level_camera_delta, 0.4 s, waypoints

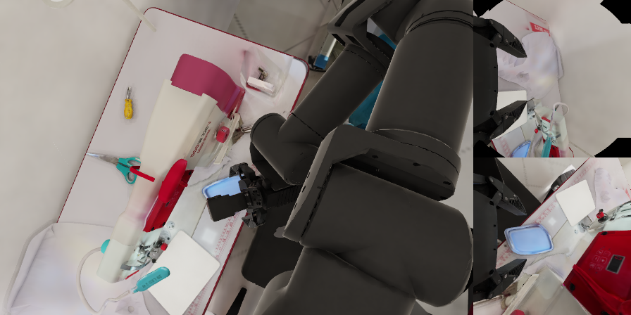R -139 769 -62, -47 87 -15, -29 0 96, 108. L -393 602 -451, -64 56 52, 63 0 77, 108. Camera 816, -18 98 5, 98 18 0

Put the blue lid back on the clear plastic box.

R495541503500501500500
